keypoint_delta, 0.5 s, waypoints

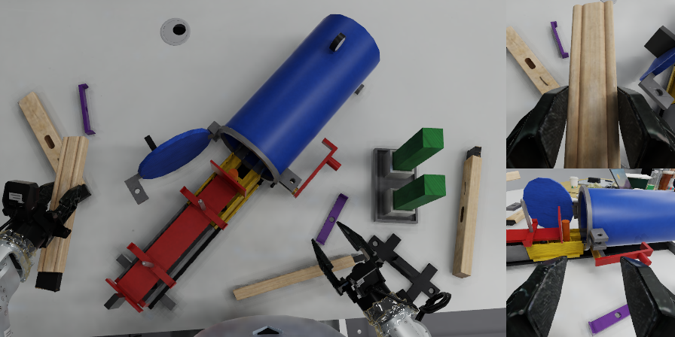R 115 703 58, -55 14 82, 83 -5 56, 43. L -286 691 129, 22 61 76, 97 -15 -17, 35. Camera 839, 0 97 23, 100 0 0

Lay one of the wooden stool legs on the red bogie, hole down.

R517480552446520383403524432 L619451522531520450568511474
